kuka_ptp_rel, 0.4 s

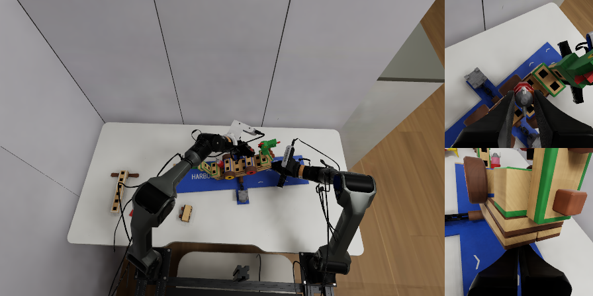R joints -5 121 -52 -83 -60 10, 389 -146 88, 37 84 -41, 93 -30 23, 0. L joints -31 115 -92 -28 39 16, 407 -35 213, 34 -57 -75, -60 -75 30, 22. Camera -82 42 1089, 48 1 -88, 2 -100 0

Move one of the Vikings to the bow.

L: PTP_REL {A1 -0.30, A2 1.27, A3 0.57, A4 -2.13, A5 -1.36, A6 2.71}
L: GRIP(8.1)
